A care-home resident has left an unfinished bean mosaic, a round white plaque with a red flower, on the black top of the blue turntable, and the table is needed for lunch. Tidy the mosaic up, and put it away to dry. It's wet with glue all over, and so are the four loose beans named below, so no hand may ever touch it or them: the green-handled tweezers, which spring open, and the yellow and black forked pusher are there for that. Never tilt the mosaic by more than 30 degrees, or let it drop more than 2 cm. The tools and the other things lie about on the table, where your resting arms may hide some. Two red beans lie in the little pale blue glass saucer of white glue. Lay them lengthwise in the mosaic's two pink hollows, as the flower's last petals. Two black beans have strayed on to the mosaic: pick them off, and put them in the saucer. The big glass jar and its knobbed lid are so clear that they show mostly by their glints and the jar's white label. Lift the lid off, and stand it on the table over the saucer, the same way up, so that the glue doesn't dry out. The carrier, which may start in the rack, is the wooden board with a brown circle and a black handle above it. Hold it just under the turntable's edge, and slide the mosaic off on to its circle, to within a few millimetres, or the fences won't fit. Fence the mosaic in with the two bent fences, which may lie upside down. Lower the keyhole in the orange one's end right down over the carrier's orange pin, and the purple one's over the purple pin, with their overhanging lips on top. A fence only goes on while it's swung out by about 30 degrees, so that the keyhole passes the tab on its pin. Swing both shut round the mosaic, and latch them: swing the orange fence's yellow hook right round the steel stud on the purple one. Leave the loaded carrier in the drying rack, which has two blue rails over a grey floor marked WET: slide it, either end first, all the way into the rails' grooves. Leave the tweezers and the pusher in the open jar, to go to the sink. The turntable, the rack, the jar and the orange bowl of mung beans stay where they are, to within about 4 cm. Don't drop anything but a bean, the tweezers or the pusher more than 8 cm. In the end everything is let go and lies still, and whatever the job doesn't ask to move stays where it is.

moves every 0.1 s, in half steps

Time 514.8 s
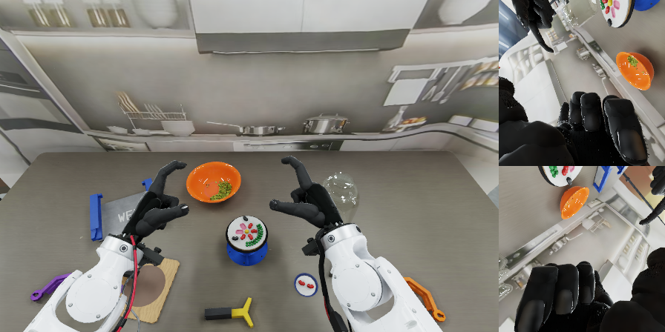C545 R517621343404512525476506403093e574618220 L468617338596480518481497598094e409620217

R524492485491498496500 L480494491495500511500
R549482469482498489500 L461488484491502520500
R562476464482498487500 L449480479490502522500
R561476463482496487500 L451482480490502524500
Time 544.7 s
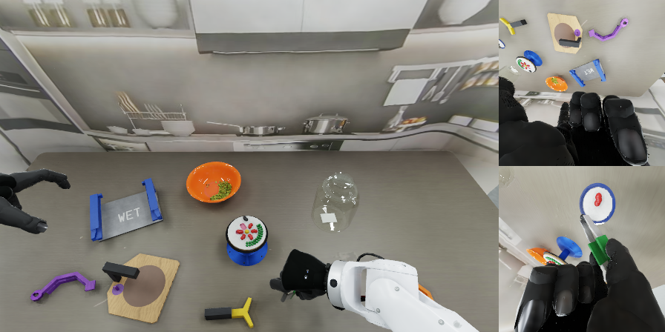C545 R524663309496600496577500436020e595605222 L410600313562578495475526593094e371578208

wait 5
R502508500
R504514501
R504516501498502500500
R500508502
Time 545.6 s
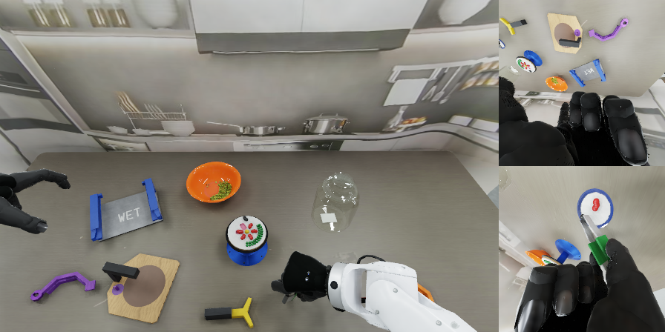C545 R525665309497600496577500436020e595605222 L410600313562578495475526593094e371578208

R498508501
R498512500
R498514500
R498508500
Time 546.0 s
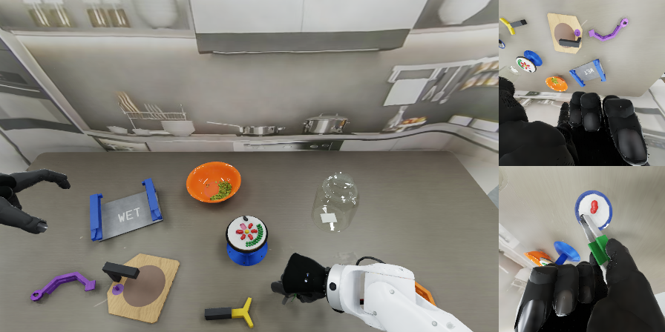C545 R525667309497600495577500436020e594605222 L410600313562578495475526593094e371578208

hold
R498498500500500500509
R498496500500500500509
R498496500
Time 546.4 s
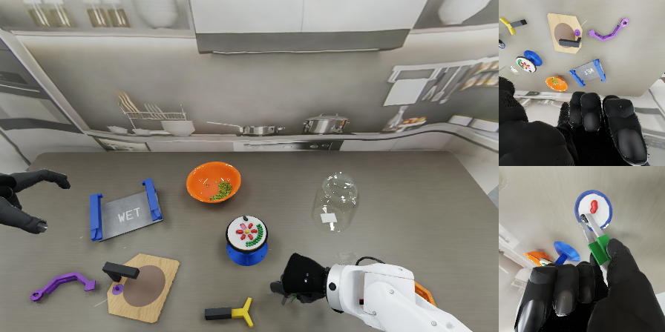C545 R525667309497600495577500436024e594605222 L410600313562578495475526593094e371578208

hold
hold
hold
R500478500
R500456500
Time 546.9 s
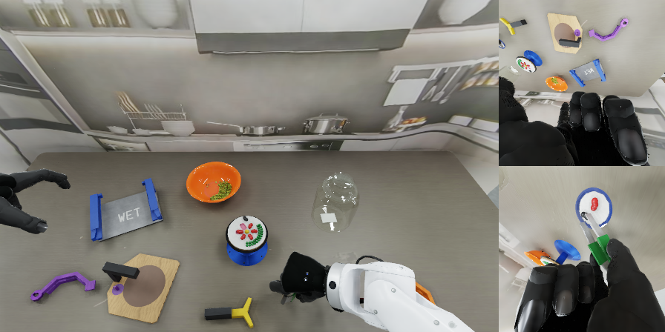C545 R524664309497600495577499436024e594605221 L410600313562578495475526593094e371578208

R501444502499516504500
R501446502499530506500
R500452498498536508500
R499456498498538510500
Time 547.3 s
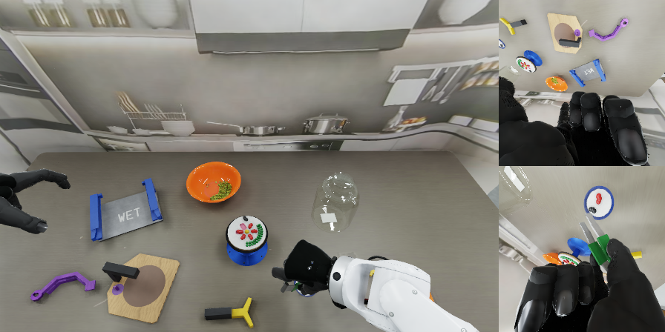C545 R525654310491599495561501421024e594605216 L410600313562578495475526593094e371578208

R501464502498538510500
R502468509498538508500
R504476516498538508500
R503482521498538510500
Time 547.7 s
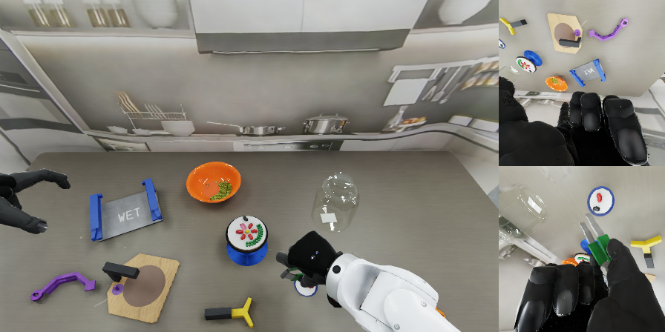C545 R526648312485599497536503407024e589609212 L410600313562578495475526593094e371578208

R506494526498538510500
R507500529498538510500
R506512524498538510500
R507520522498538508500
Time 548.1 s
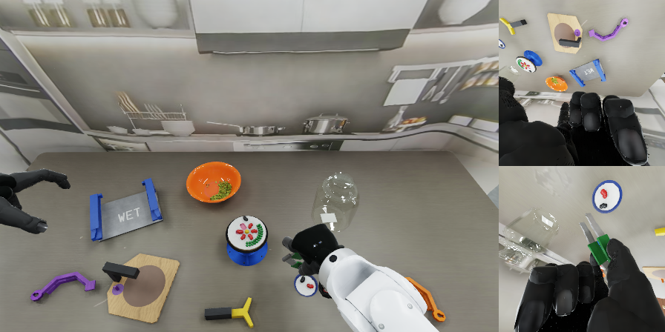C545 R528648318478598502509503400024e581614210 L410600313562578495475526593094e371578208

R501532511496536507500
R497534503496532507500
R494532499496524507500
R495526497497516505500e483508496
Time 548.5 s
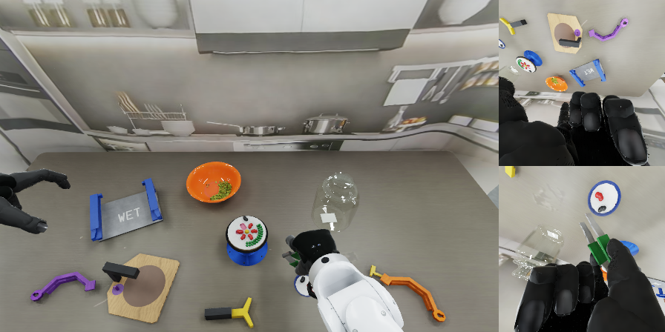C545 R529653320474597505488502401024e573618209 L410600313562578495475526593094e371578208

R497522495497514503500e488504497
R499520498498512501500
R497520497497512503500
R497522495497512503500
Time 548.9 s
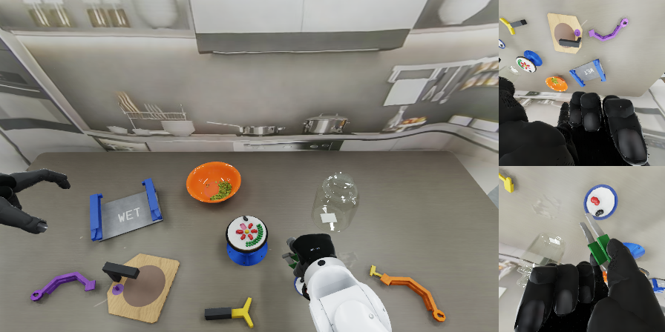C545 R529656320473596507478501402024e571619208 L410600313562578495475526593094e371578208

R497522495497512503500
R497514495498506501500
R497508497
R499504498
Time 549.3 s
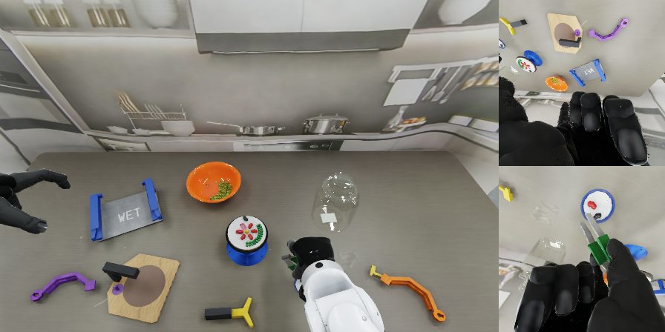C545 R529658320472596507475500403024e569620208 L410600313562578495475526593094e371578208

R499504498
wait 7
R499512489502494500500
R495522478504486501500
R499530479500488498500
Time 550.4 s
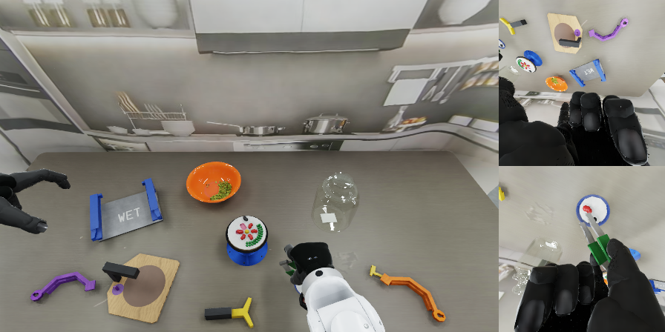C545 R527661318471596507480501402024e570619206 L410600313562578495475526593094e371578208

R503526488500494498500
R501520496
R502520499
R500512500
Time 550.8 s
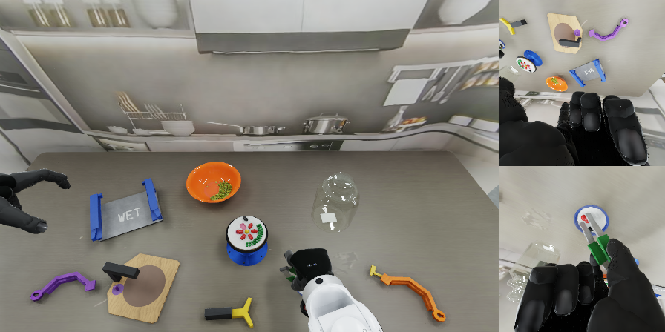C545 R528665317472596507482502402024e571618205 L410600313562578495475526593094e371578208

hold
R495502503500500500492
R494506507500500500492
R497504505
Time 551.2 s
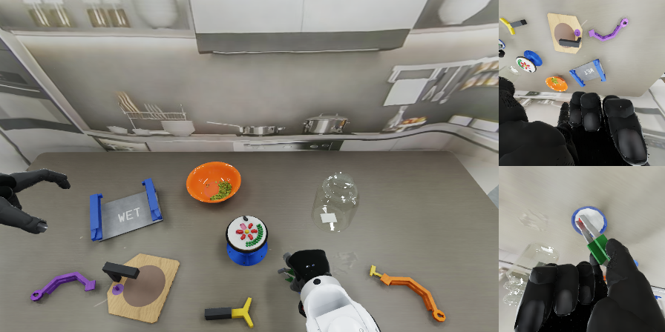C545 R527666317472596506482501402020e570619205 L410600313562578495475526593094e371578208

R499500504
R500488502
R500474502
R499464504
